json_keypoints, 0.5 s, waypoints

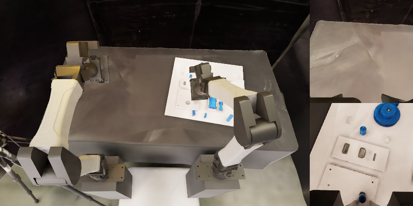R 338 -187 29, 50 3 -87, 6 -100 0, 24. L 333 248 212, 72 0 -69, 0 -100 0, 73. Camera -145 14 821, 51 0 -86, -1 -100 -1
{"right": {"points": [277.7, -190.5, 132.8, 336.3, -165.0, 28.8, 339.0, -209.3, 28.9]}, "left": {"points": [246.9, 247.7, 295.5, 333.6, 201.3, 212.5, 333.3, 294.4, 212.3]}}

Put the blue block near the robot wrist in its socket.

{"right": {"points": [283.7, -189.1, 151.7, 347.0, -162.2, 50.7, 349.7, -207.9, 50.6]}, "left": {"points": [247.0, 247.7, 295.6, 333.6, 201.2, 212.4, 333.3, 294.3, 212.2]}}
